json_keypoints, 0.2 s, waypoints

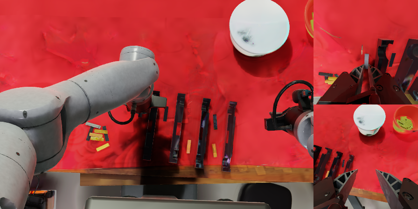R 261 -283 163, 33 5 -94, 15 -99 0, 43. L 270 67 24, -19 0 -98, -7 -100 1, 9. Camera 98 14 1086, 19 1 -98, 4 -100 0
{"right": {"points": [221.1, -288.7, 275.9, 256.3, -251.5, 162.8, 265.9, -314.0, 163.0]}, "left": {"points": [292.3, 66.8, 142.1, 269.0, 53.0, 24.3, 271.1, 81.6, 24.1]}}

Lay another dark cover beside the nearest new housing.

{"right": {"points": [221.0, -288.4, 275.9, 256.1, -250.8, 162.8, 265.9, -314.4, 163.0]}, "left": {"points": [291.7, 66.0, 132.1, 268.2, 55.6, 14.2, 269.8, 79.8, 14.3]}}
